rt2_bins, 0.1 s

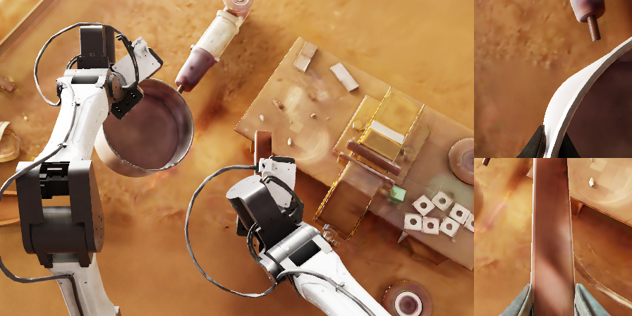R 294 16 242, 58 18 -80, 15 -98 -11, 30. L 481 328 187, 45 4 -89, -52 -80 -30, 9. Camera 4 6 1226, 34 7 -94, 20 -98 0

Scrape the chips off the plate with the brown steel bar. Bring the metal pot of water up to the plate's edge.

0 131 127 130 129 128 124 255 132 125 126 130 129 128 255
